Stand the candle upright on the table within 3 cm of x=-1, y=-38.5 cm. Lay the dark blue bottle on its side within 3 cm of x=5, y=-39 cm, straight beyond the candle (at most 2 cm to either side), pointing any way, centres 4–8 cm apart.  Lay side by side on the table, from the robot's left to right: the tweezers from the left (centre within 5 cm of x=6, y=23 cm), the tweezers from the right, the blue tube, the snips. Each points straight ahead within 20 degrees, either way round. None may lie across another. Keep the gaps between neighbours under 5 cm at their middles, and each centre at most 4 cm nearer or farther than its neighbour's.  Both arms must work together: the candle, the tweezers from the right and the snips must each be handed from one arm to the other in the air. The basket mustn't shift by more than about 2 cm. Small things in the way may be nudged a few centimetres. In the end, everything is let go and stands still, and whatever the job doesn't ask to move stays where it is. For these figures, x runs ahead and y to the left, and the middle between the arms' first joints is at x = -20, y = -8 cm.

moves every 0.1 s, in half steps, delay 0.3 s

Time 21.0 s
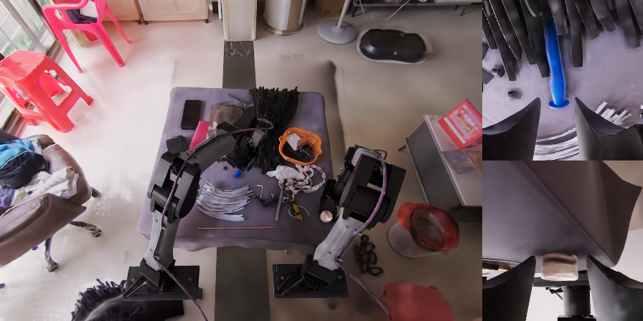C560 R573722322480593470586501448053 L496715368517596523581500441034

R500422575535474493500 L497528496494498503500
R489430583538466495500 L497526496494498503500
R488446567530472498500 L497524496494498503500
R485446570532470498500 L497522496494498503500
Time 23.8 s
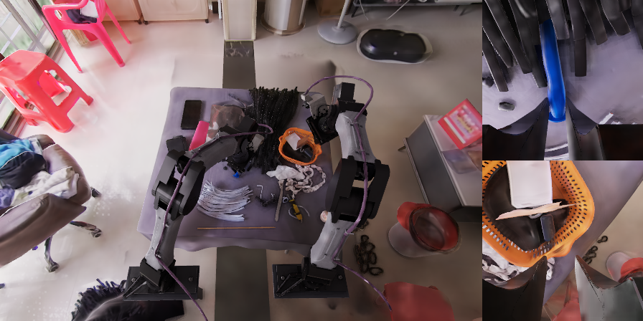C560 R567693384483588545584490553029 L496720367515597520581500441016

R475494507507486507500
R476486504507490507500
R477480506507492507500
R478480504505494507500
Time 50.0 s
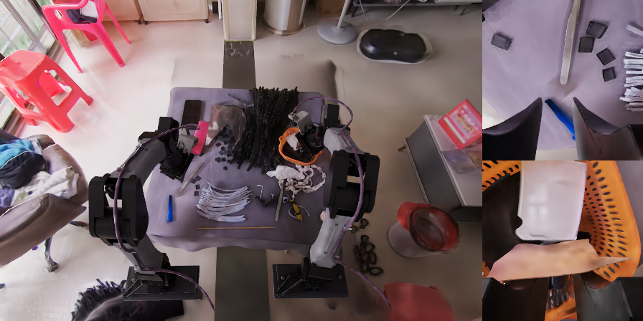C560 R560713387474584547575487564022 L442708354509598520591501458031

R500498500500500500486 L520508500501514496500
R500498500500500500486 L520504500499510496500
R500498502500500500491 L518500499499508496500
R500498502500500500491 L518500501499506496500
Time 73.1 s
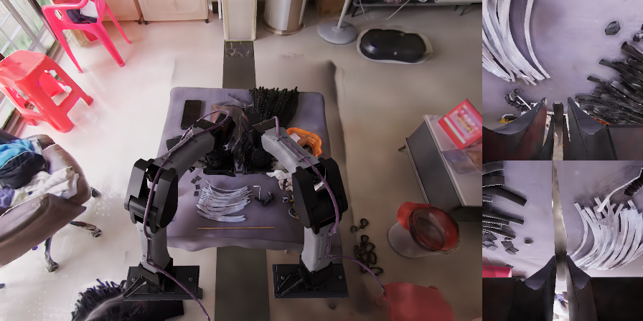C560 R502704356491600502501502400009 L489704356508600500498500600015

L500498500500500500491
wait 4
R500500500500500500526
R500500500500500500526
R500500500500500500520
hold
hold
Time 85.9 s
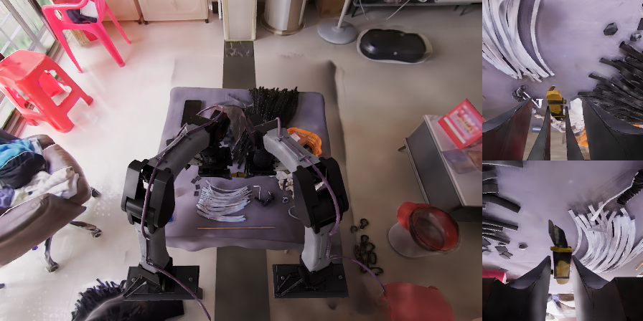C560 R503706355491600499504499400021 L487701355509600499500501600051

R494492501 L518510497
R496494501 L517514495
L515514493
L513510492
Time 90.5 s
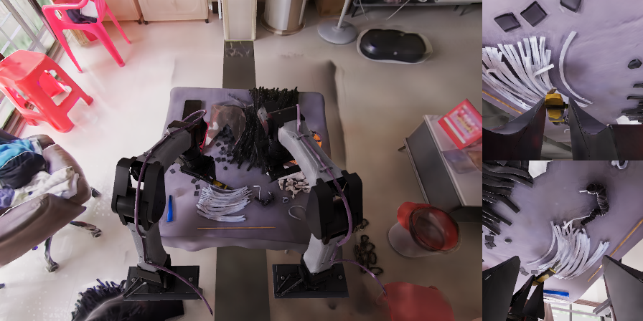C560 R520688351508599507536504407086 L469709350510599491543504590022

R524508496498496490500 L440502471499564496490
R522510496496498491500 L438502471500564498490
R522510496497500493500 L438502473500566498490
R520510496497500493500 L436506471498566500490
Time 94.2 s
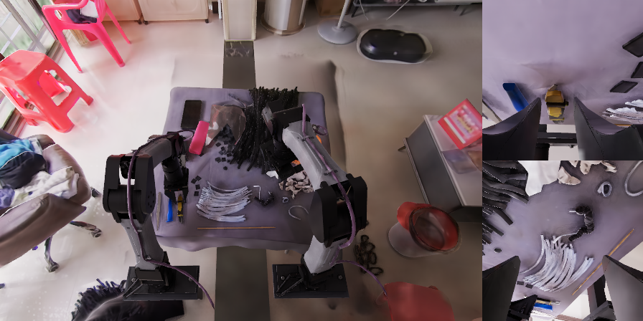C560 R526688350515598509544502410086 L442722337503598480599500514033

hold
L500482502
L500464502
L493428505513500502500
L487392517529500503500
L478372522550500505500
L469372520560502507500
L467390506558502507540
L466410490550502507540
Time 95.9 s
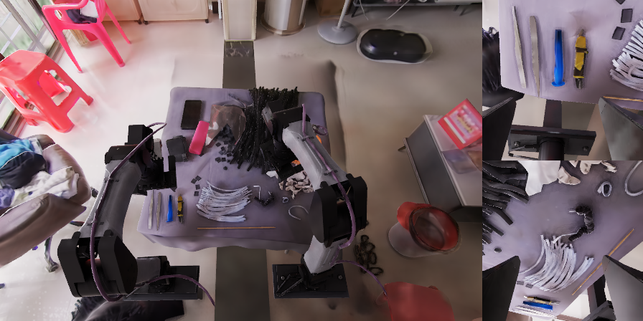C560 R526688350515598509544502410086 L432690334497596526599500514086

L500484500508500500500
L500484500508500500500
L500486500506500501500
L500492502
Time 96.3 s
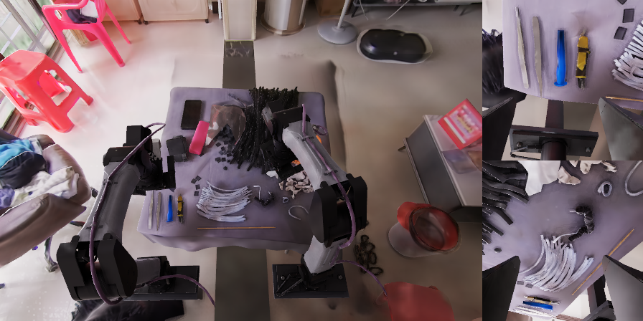C560 R526688350515598509544502410086 L432689334496596527599500514086

hold
hold
hold
hold
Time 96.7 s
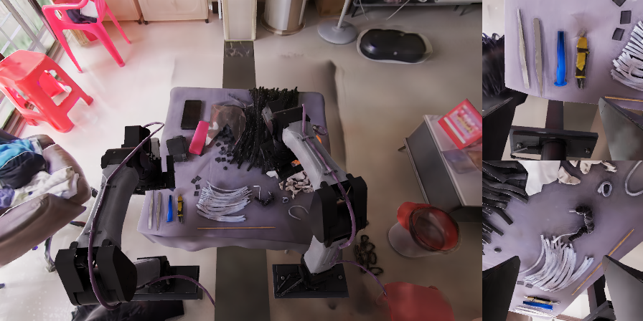C560 R526688350515598509544502410086 L432688334496595530599500514086

hold
hold
hold
hold
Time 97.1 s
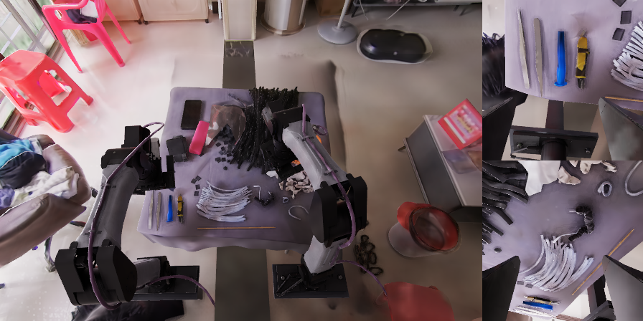C560 R526688350515598509544502410086 L432688334496595530599500514086

hold
hold
hold
hold
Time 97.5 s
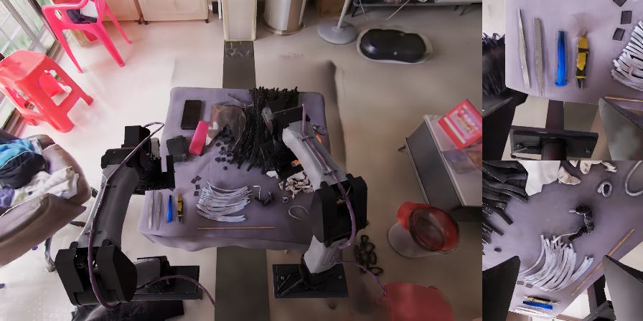C560 R526688350515598509544502410086 L432688334496595530599500514086

done
